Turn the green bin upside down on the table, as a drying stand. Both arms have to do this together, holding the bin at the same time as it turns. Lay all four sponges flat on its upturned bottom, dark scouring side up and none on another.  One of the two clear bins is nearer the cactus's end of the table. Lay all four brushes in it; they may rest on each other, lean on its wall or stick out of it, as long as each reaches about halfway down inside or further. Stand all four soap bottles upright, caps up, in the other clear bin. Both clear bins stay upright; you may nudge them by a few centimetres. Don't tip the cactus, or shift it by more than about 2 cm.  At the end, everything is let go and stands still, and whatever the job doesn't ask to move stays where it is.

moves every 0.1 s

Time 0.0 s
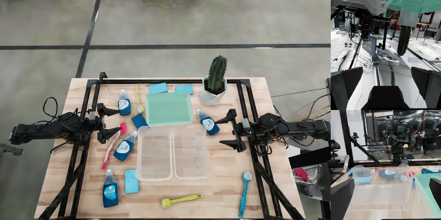C565 R552682308400497492492505600080 L449680323598499520481514597080

R501501493501497495500
R503502487503495491500
R506506475504489482500
R507509466505486476500
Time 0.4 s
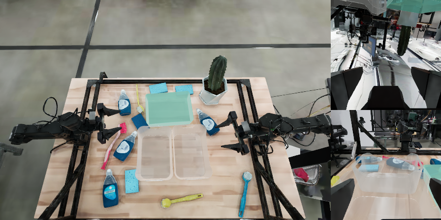C565 R554683301403515482482504598080 L449680323598499520481514597080

R509510458506483471500
R509513455506482470500
R510514455506484468500
R510516454507486468500
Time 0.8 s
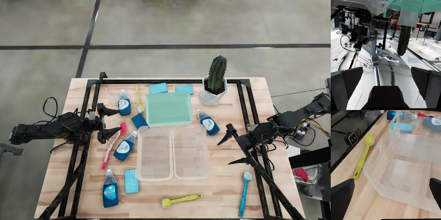C565 R559688283425555464462507592080 L449680323598499520481514597080

R511517453508488468490
R511519454510491468490
R513519454513493468483
R515520454515495469488
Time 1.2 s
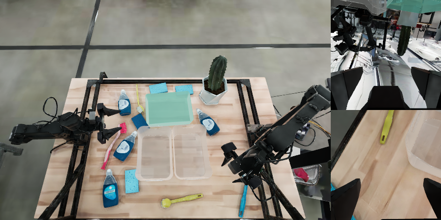C565 R564697265462588470455511589063 L449680323598499520481514597080

R517523456519496471484
R519524458521495473489
R525526465524489477489
R530528470526483480494
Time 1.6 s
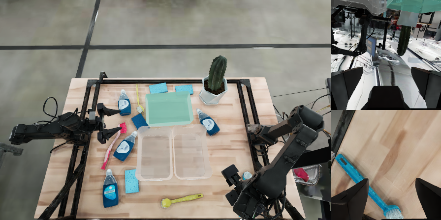C565 R573706250498600498448501585047 L449680323598499520481514597080

R535530484523471485500
R537530496519462487500
R533526505512462491500
R528521509508465493500
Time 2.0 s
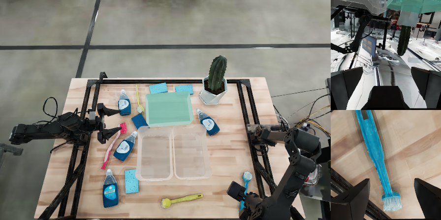C565 R587717249509597523413496550046 L449680323598499520481514597080

R517517508504478496500
R510514505502487497500
R504508503501496499500
R501503502
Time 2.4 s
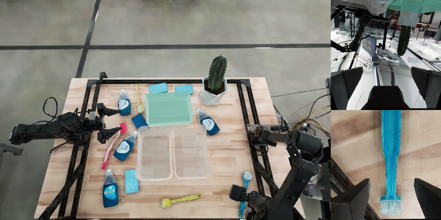C565 R591722251508596526406499534046 L449680323598499520481514597080

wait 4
R500502500
R500504500
R500505501
R501505501
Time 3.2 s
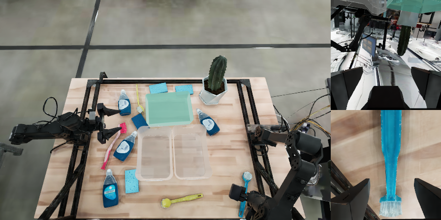C565 R591723251508596527406498535046 L449680323598499520481514597080

R501504501
R501504501
R500505502
R500505502
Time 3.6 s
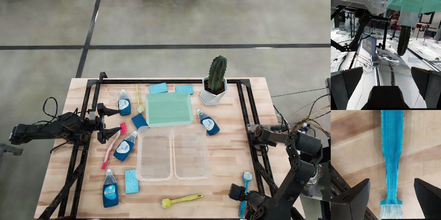C565 R591724251508596527406498535046 L449680323598499520481514597080

R501505501
R501503500
R501504501
R500505501
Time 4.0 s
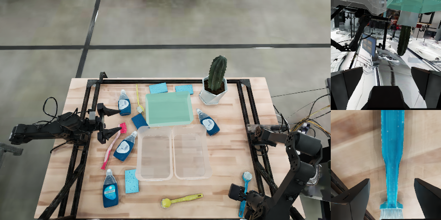C565 R591726251508596527406498535046 L449680323598499520481514597080

R500505502
R501505501
R500503501
R500504501
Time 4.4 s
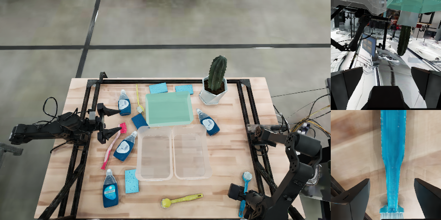C565 R591728252508596527406498535046 L449680323598499520481514597080

R501505502
R501506502501499499500
R500505501
R501503501
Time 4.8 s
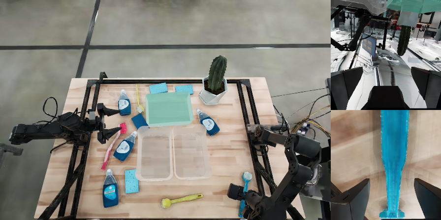C565 R591729252508596527406498534046 L449680323598499520481514597080

R500503500
R500505501
R500505500
R501505501
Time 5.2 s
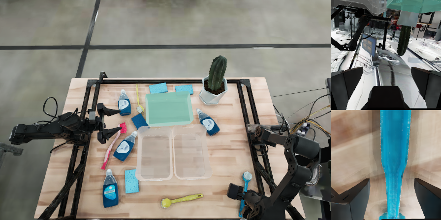C565 R591731252509596527406498534046 L449680323598499520481514597080

R501505501
R500500500
R500500500
R500500499
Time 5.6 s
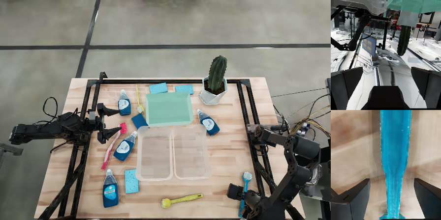C565 R591731252509596528406499534045 L449680323598499520481514597080

R500499500
hold
R501499502499500501483
R501499503499500501483
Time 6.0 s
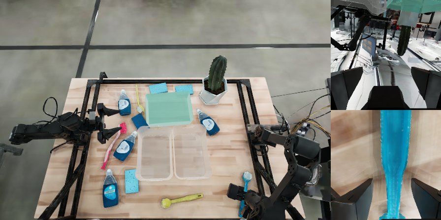C565 R591731252508596527406498534035 L449680323598499520481514597080

R501500503500500500461
R501501502500500500470
R501501501500500500483
R500500500500500500487
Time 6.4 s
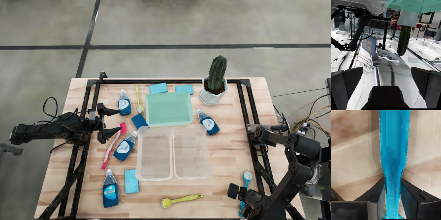C565 R591731252508596526406498534014 L449680323598499520481514597080

R500500501501500500487
R500500500500500500487
hold
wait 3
R498492499501501500490
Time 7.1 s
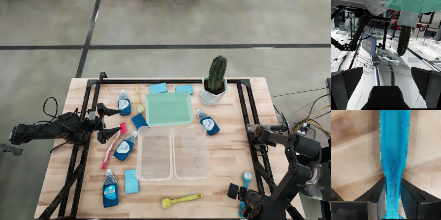C565 R591731252508596527406498534013 L449680323598499520481514597080

R497484498
R484477493504506503490
R471475489506511507490
R462472494503508507490
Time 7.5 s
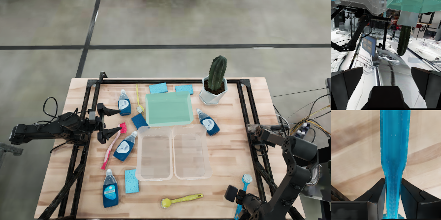C565 R584722249505595531410491542013 L449680323598499520481514597080

R460470502499503505490
R462468518491491502490
R465465528484482502490
R468467538483477503490
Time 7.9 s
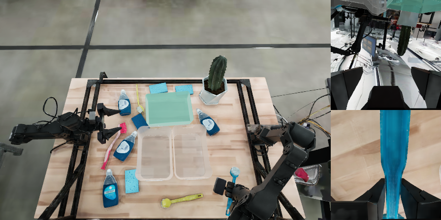C565 R569709257499598518405493530013 L449680323598499520481514597080

R470470541484476505490
R470475546490478505490
R469479549495480504490
R467488552502486498490
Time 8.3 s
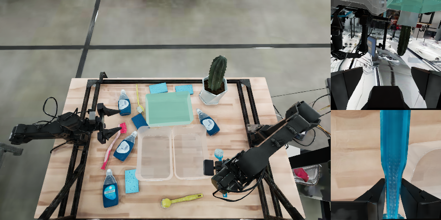C565 R556700276493600504400493503013 L449680323598499520481514597080

R464496554508492492490
R465508548510497486490
R468516543510500482490
R476527531507500485490
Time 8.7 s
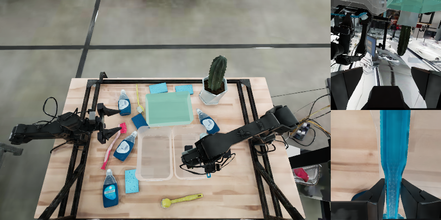C565 R543704294513598515401513499013 L449680323598499520481514597080

R483534522505500488490
R491541511503500493490
R494542505501500497490
R498536502
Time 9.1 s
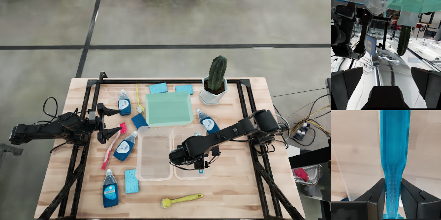C565 R540720298521596518402521500013 L449680323598499520481514597080

R499530501
R499519501
R499513500
R499506500
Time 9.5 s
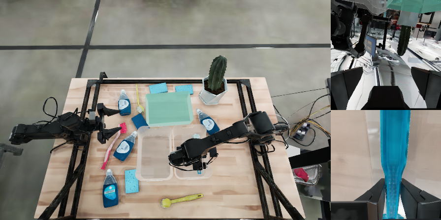C565 R540727298521596518402521500013 L449680323598499520481514597080

R500503500
hold
hold
R500499500500500500516 L502503506495499504500
R500499500500500500516 L503506513490498508500
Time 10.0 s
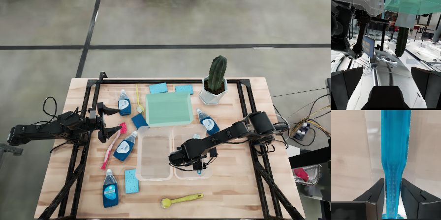C565 R540728298521596518402521500020 L450680325598503522478517596080

R499499500500500500513 L506510526481493514500
R500499500 L508514535474489520500
R497489499 L508517543469485522500
R496480499 L507519547468482523500
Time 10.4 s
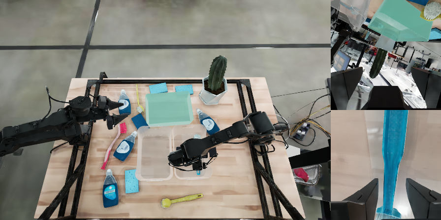C565 R539725298521596518402521500028 L453686340588538529456541580080

R495462499496506510500 L507519547468481523490
R495450500493512518500 L507519548468481523490
R505449503491517523527 L506521548468480524480
R516454504490518524527 L505520546469480523486
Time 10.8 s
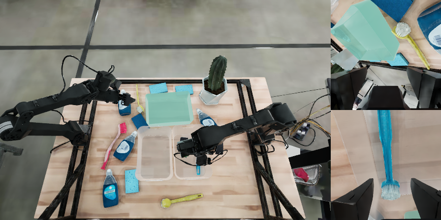C565 R539707299499600508401498515045 L456695359559577523423547542062

R533461507488520522540 L505523543470480524482
R543466509487522521527 L504526542470480525489
R544476508487521517516 L504530536471481525492
R539481507487518515500 L503533530472481525500
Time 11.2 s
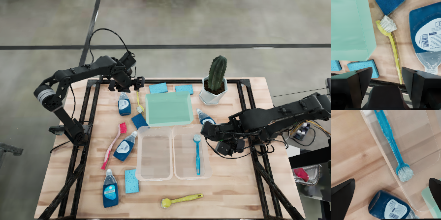C565 R554694301472596496414477545079 L457707375525597499403525502047

R528489504491512510500 L501535519476484522500
R519493503494508506500 L500534511481487519500
R509497501497503502500 L500527504489493511500
R503499501 L500520501495497506500
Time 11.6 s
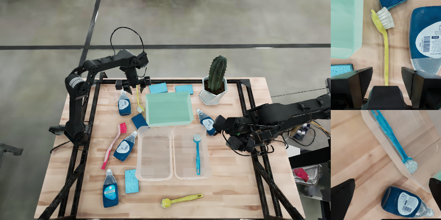C565 R561692302464593492421474555079 L457719379504598479401501484047

L500510500
L500504500
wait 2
L500503500
L500505500
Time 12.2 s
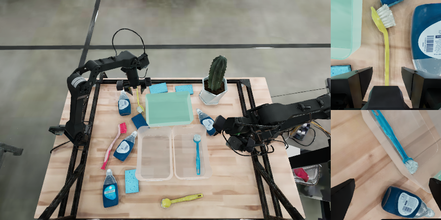C565 R561692302464593492421474555079 L457721379504598478401500484047

L500505500
L500504499
L499504499
L499505500
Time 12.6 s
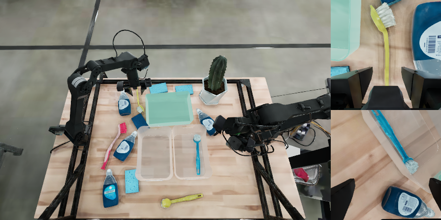C565 R561692302464593492421474555079 L457723379504598478401500484047

L500506500
L500504500
L499505500499499500500
L499505500
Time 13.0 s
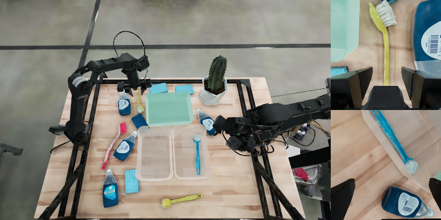C565 R561692302464593492421474555079 L457725379503598478401500483047

L500506499
L500504499
L500504499
L500504499
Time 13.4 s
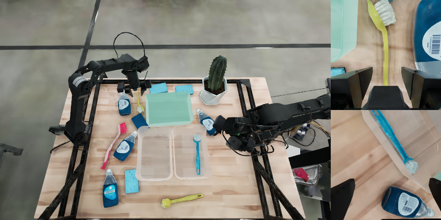C565 R561692302464593492421474555079 L457726379503598478401500483047

L500505500
L500504500
L500505500
L499505499
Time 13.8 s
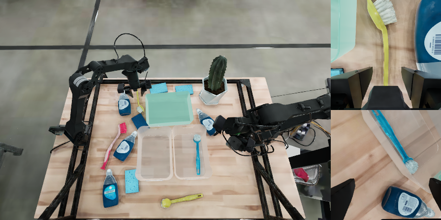C565 R561692302464593492421474555079 L457728379504598478401500483047

L499506499
L500504499
L500504500
L500505500
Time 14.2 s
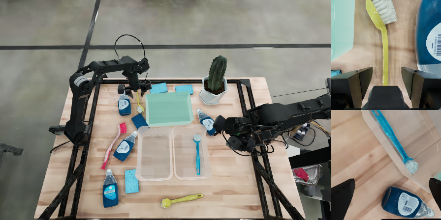C565 R561692302464593492421474555079 L457730379503597478401500483047

L500506500
L500506500
L500504499
L500500500
hold
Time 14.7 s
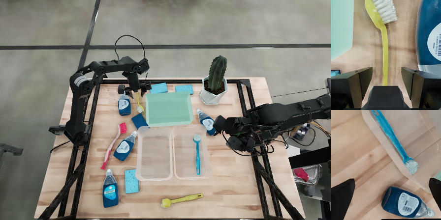C565 R561692302464593492421474555079 L457730379504597478402500483047

L500500500
hold
hold
L499499499500500500488
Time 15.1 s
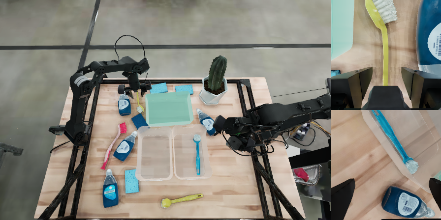C565 R561692302464593492421474555079 L457730379503597478402500483045

L499498499500499500488
L499499499500499500481
L500500500500500500487
L500501499500500500469
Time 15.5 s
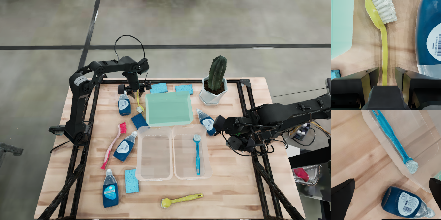C565 R561692302464593492421474555079 L456730379504598478402500482019

L500501499500500500475
L500501499500500500487
L500501500500500500493
L500500500500500500493
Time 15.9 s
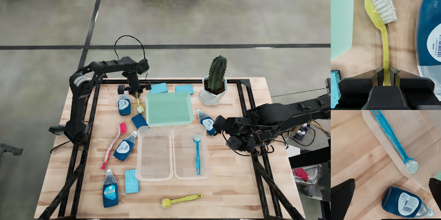C565 R561692302464593492421474555079 L456730379504598478402500482007

L500500500500500500493
hold
L500490500
L500479500501501500493
L509464491504511497493
L516455481506520495493
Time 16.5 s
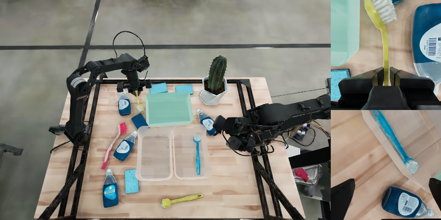C565 R561692302464593492421474555079 L459721377504598480400502490007

L524452471509530493493
L527453466510535492493
L529455462511537492493
L531457461511538492493
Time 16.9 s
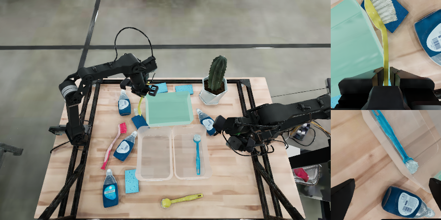C565 R561692302464593492421474555079 L471702363508599491409512539007

L531461460511539491493
L532463459511540491493
L533468458511541491493
L534470457512541490493
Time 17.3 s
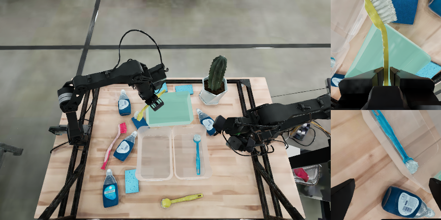C565 R561692302464593492421474555079 L484688346518598498446512583007

L535475455512542490493
L535479454512542490493
L536484452512542490493
L537488452512542490493
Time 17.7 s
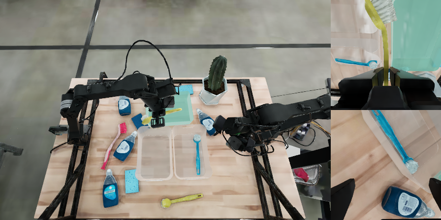C565 R561692302464593492421474555079 L499681327531595498503501600007

L537494452513542490493
L537498452514543490493
L536506453515543491493
L535512454516543492493
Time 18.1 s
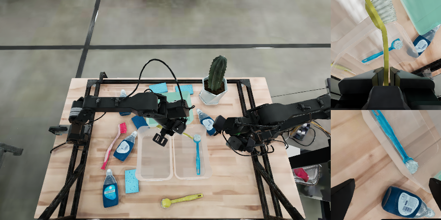C565 R561692302464593492421474555079 L513682307540591493558480579007

L530525459517542495493
L527534465517541497493
L519546477517537501493
L513552485516534504493
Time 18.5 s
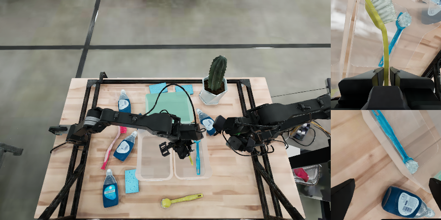C565 R561692302464593492421474555079 L522698294537592491589467530007

L507551494513526506493
L503547498510520506493
L501537500506513505493
L501531500504509503493
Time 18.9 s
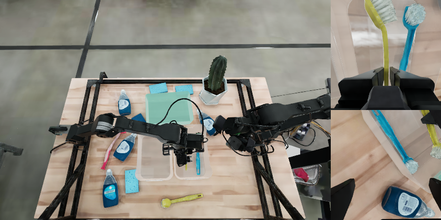C565 R561692302464593492421474555079 L523716293528596494596472503007

L501522500502504501493
L501514500
L500506500
hold
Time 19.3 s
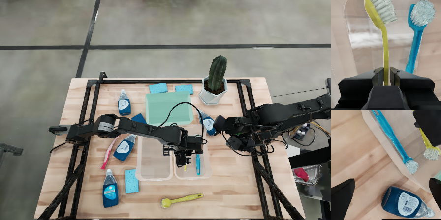C565 R561692302464593492421474555079 L523721293527596494596473500007

hold
hold
hold
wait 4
L500500500500500500516
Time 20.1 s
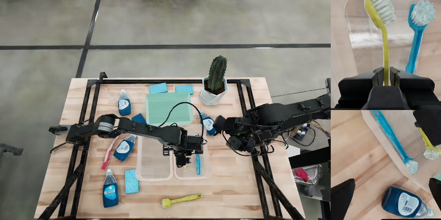C565 R561692302464593492421474555079 L523721293527596494596473500008

L500500501500500500516
L500499500500500500513
hold
L497490500
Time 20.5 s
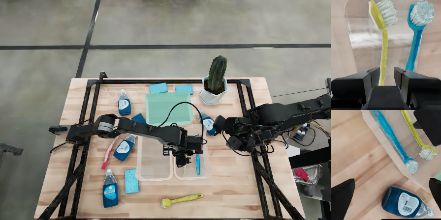C565 R561692302464593492421474555079 L523720293527596494596473500022

L494482500
L487466502499497501500
L481455503498495501500
L471459507493484504500
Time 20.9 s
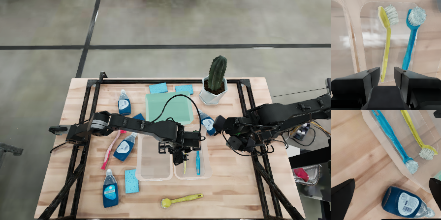C565 R561692302464593492421474555079 L517706294526596494596474506022

L464468510489474507500
L455482513487464511500
L449490514487459512500
L446496514489457513500
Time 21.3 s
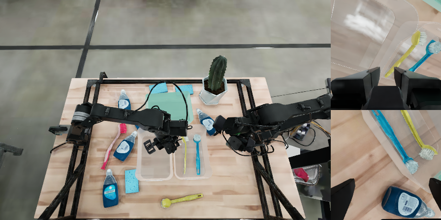C565 R561692302464593492421474555079 L499698300517598490583491556022

L445499513490457514500
L444501513493458513508
L443503513495458513508
L443505513496457513509
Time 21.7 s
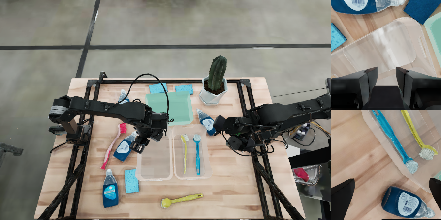C565 R561692302464593492421474555079 L477698306506599489537508593030

L443506513497457513505
L444510513498456513506
L446511512499456513500
L449516512499455513500
